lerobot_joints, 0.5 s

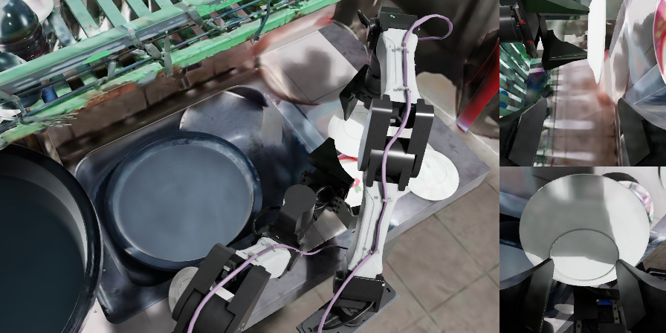R joints -46 120 115 -83 2 30, 275 -492 134, 0 -5 -100, -97 -26 2, 67. L joints -69 136 83 53 6 90, 252 -372 133, 27 -96 -1, -1 1 -100, 79. Camera -121 109 1017, 43 -32 -85, -59 -80 0
{"right_j1.pos": -45.5, "right_j2.pos": 120.1, "right_j3.pos": 114.6, "right_j4.pos": -82.5, "right_j5.pos": 2.3, "right_j6.pos": 29.8, "right_grip.pos": 77, "left_j1.pos": -69.0, "left_j2.pos": 136.2, "left_j3.pos": 82.8, "left_j4.pos": 52.9, "left_j5.pos": 5.6, "left_j6.pos": 89.6, "left_grip.pos": 91}

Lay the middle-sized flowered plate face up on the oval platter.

{"right_j1.pos": -45.8, "right_j2.pos": 120.6, "right_j3.pos": 116.3, "right_j4.pos": -85.1, "right_j5.pos": 0.1, "right_j6.pos": 29.1, "right_grip.pos": 62, "left_j1.pos": -69.4, "left_j2.pos": 138.3, "left_j3.pos": 82.6, "left_j4.pos": 55.1, "left_j5.pos": 5.2, "left_j6.pos": 89.6, "left_grip.pos": 91}
